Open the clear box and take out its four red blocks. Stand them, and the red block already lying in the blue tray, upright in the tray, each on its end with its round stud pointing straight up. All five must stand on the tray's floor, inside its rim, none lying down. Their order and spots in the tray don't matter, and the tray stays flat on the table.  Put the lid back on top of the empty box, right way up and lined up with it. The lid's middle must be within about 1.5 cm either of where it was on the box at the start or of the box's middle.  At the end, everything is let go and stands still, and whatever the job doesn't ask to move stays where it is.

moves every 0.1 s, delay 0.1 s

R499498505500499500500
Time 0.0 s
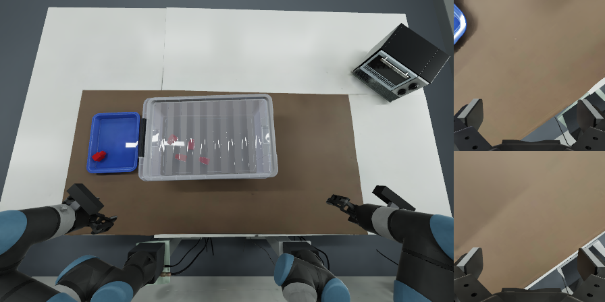C580 R597647221499600499576500435085 L393651225497600497575500433085

R497494519500495500500
R493490540500489500500
R487488561500483500500
R477491579500479500500
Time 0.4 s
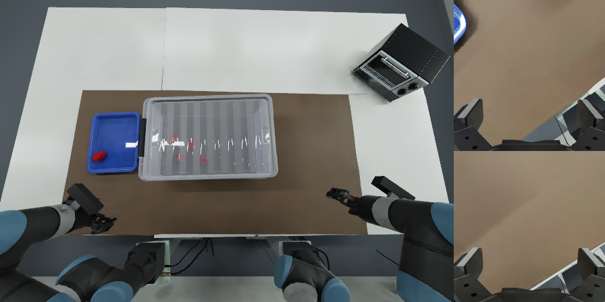C580 R596644230499600499581500442085 L393651225497600497575500433085

R466498592500476500500
R452508599500474500500
R441518599500473500500
R431527592500474500500
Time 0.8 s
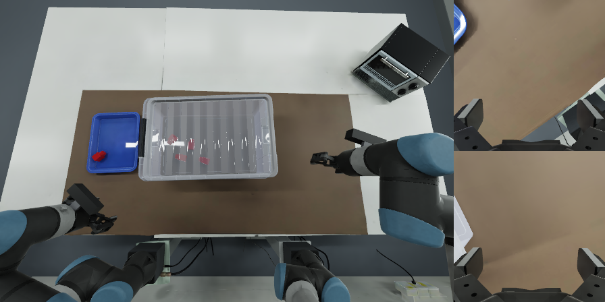C580 R583644264500600500595500468085 L393651225497600497575500433085

R427534581500477500500
R430536565500480500500
R442533547500484500500
R462523527499490500500
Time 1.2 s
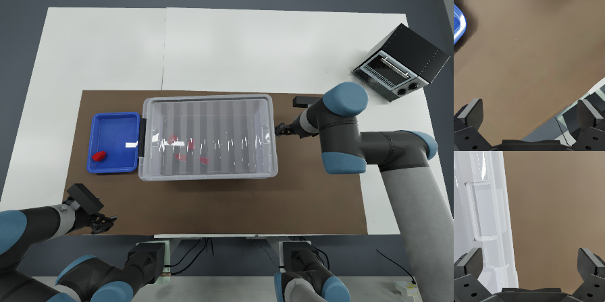C580 R559655293500600500600500496085 L393651225497600497575500433085

R482512511499496500500
R495504502
R499502499
R499502499
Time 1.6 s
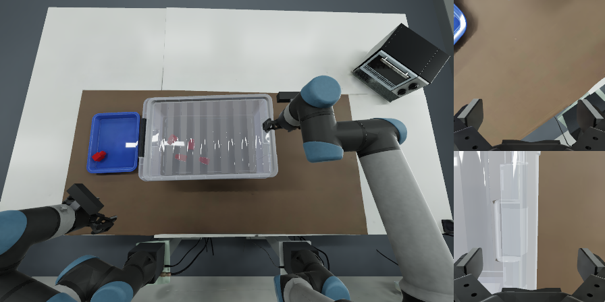C580 R552659298500600500600500502085 L393651225497600497575500433085

R499502499
R499502499
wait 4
R500507500500500500483
R500513501500500499483
R500517502500500499484
R500517502
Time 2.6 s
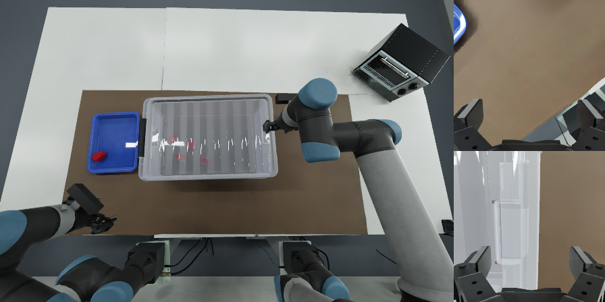C580 R552662298500600500600500502069 L393651225497600497575500433085

R500516502
R500512502
R500512501
R501514501
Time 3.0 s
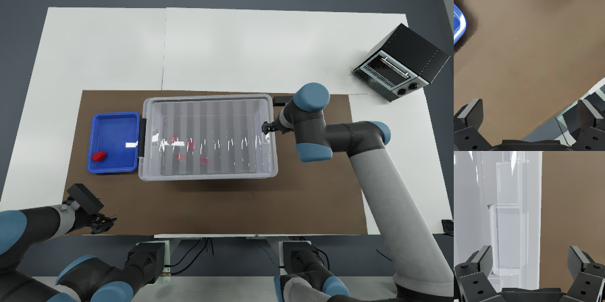C580 R552667298500600500600500502068 L393651225497600497575500433085

R501516500
R501513501
R501510500
R501507501
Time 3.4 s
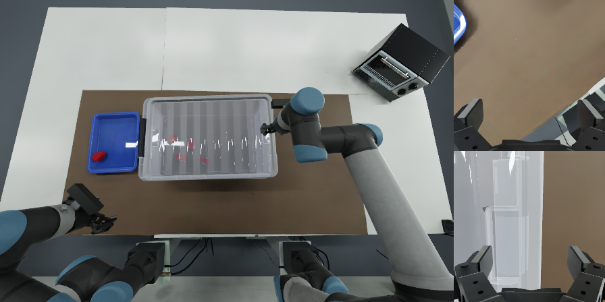C580 R552672298500600500600500502068 L393651225497600497575500433085

R501506500
R501503501500500500460
R501502500500500500460
R501500501500500500460
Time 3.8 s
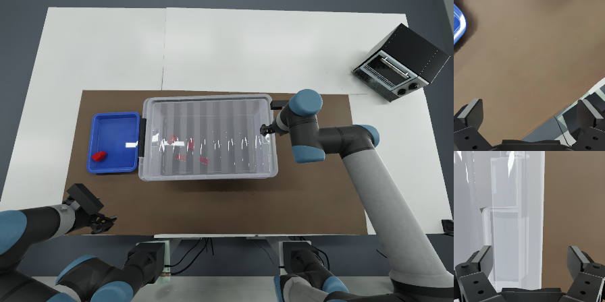C580 R552674298500600499600500502060 L393651225497600497575500433085

R501500501501500500460
R500498501500500500461
R501500500500500500473
R501500500500500500475
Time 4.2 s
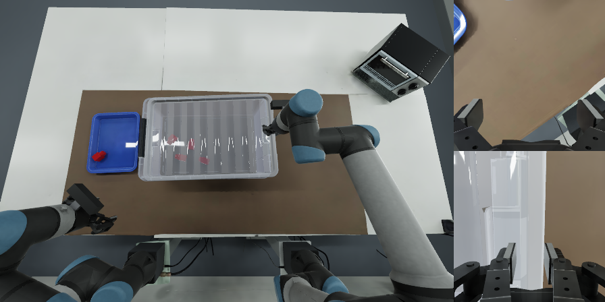C580 R551673298500600500600500502022 L393651225497600497575500433085

R501501500500500500481
R501500500500500500481
R501500500500500500481
hold
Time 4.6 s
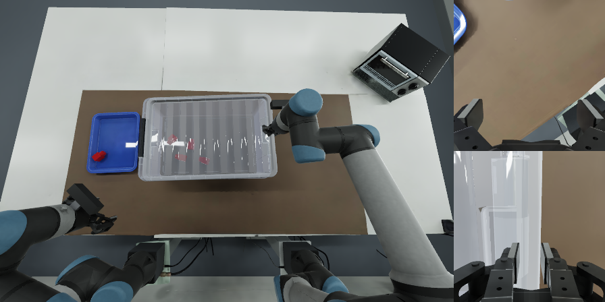C580 R551673298500600500600500502020 L393651225497600497575500433085

hold
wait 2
R501494499500500499490
R501488499500500498490
R501483499500500497490
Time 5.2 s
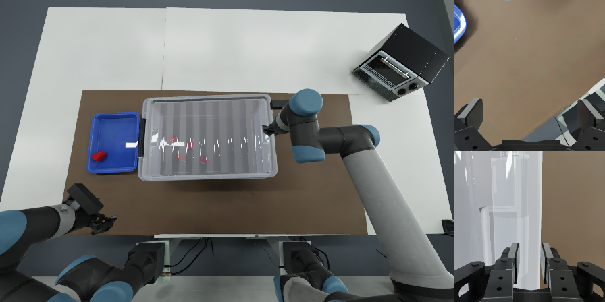C580 R551673298501600500600499502020 L393651225497600497575500433085

R501481500501500497490
R501479499501500497490
R500478499501500497490
R500477499501500497490
